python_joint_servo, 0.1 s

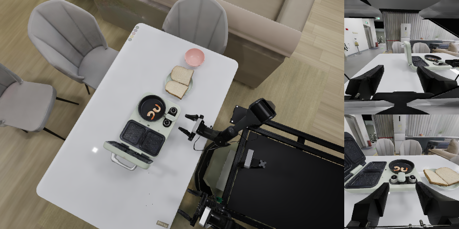R joints 61 105 -45 73 -63 -34, 351 -67 130, 96 -4 -27, -4 -100 1, 62. L joints 0 -1 3 5 4 -4, 184 286 193, 100 -3 -3, -3 -100 -4, 83. Camera 301 187 1202, 12 -24 -96, -90 -44 0
right.servo_j([1.061, 1.833, -0.781, 1.283, -1.091, -0.588])
right.gripper.move(0.062)
left.servo_j([-0.005, -0.023, 0.056, 0.083, 0.070, -0.070])
left.gripper.move(0.083)

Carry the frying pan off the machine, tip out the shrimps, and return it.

right.servo_j([1.062, 1.836, -0.779, 1.265, -1.108, -0.581])
